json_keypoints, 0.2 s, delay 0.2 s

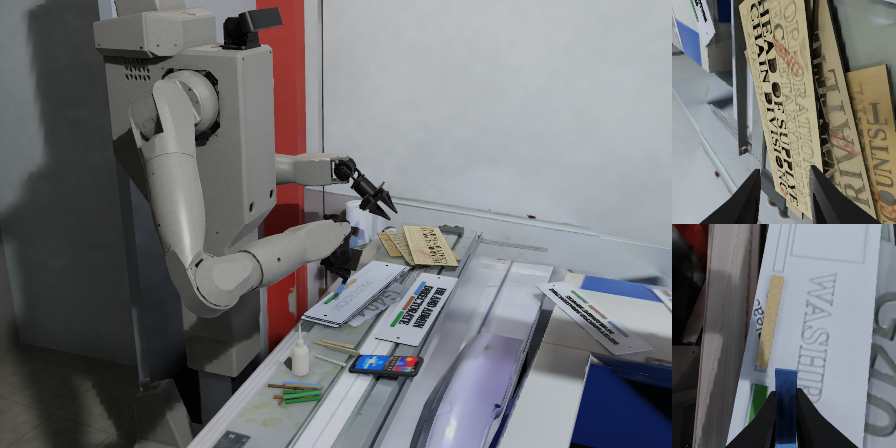R 324 132 81, -4 56 -83, 100 2 -4, 12. L 339 522 135, 73 10 -68, -67 -9 -74, 29. Camera 936 -1583 896, -33 88 -34, 94 35 0
{"right": {"points": [329.0, 64.3, 180.6, 307.8, 131.3, 82.1, 339.5, 131.9, 80.7]}, "left": {"points": [250.9, 510.6, 216.3, 322.1, 519.9, 117.0, 355.1, 524.6, 153.4]}}

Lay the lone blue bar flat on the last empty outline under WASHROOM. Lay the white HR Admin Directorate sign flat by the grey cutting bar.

{"right": {"points": [321.1, 123.3, 179.6, 308.2, 197.7, 85.8, 328.1, 197.2, 84.8]}, "left": {"points": [251.3, 512.1, 217.2, 322.0, 522.1, 117.6, 355.6, 526.7, 154.5]}}
